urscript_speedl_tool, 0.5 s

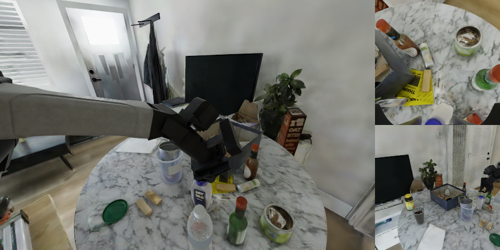R 50 334 320, 60 78 19, -2 25 -97, 46. Camera 511, -2 45 89, 100 5 0

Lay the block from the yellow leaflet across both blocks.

speedl(in_tool([0.034, -0.065, 0.187, 0.09, 0.13, -0.14]), a=5)
rq_move(94)
